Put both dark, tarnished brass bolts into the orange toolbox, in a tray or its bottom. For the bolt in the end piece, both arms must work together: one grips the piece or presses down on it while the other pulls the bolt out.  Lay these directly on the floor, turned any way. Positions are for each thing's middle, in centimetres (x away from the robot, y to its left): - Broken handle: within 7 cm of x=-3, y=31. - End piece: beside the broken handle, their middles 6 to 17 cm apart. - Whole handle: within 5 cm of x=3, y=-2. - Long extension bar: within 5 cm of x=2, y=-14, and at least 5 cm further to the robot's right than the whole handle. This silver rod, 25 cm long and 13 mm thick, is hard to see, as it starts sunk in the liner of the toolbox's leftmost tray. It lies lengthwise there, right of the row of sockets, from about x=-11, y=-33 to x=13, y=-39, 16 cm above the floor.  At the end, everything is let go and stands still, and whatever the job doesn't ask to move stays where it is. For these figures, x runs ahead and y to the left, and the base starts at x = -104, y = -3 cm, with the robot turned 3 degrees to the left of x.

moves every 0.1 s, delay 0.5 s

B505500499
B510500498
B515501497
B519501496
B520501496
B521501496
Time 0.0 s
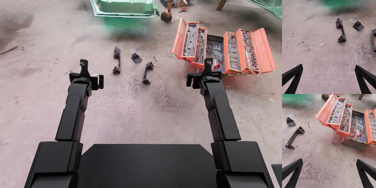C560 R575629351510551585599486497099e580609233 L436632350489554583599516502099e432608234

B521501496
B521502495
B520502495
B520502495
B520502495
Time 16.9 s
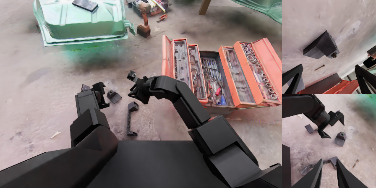C561 R487622324428565523532501595025e571600255 L448667347530578555472452583099e459601256

hold
hold
L500501501499498499500
L500502501499496497500
L502504504498491493500
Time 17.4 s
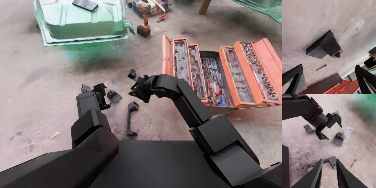C561 R487621324428565524532500595025e572599256 L449668345530578554472453584099e460601256

L504506506496486490500
L508507510495484487500
L510504515495483486500e501493519
L509505514495482486500
L505508510494484488500
L505507510497487489500
L505506513499492492500
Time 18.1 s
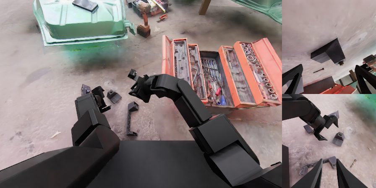C561 R487621324428565524532500595025e572599256 L447672344527579554452462579099e461601257

L499507512499496496500
L497507512
L499504511
L502501509
L502499509
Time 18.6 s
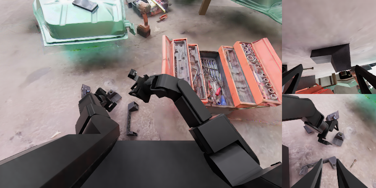C561 R487621324428565524532500595025e572599256 L452678346528579555427480566099e462598263

L499497510
L496496511
L495496511
L496496510
L496496510
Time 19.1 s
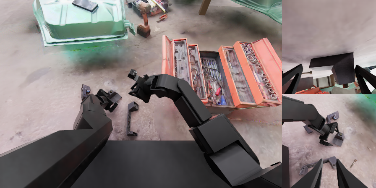C561 R487621324428565524532500595025e572599256 L452682347529579554427482566099e457597265

L496497509501500500489
L497498508501500500488
L496498507501499500484
L495495508502499500491e494500501
L497496505501500499478
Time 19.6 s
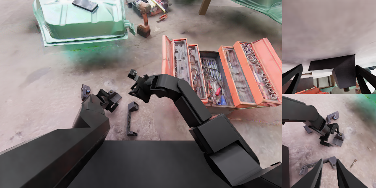C561 R487621324428565524532500595025e572599256 L452683347529579554427482566099e456597266

L494498503500502502479
L494495502500501501480
L492491503
L490488504501499503490
L493488504501500503490
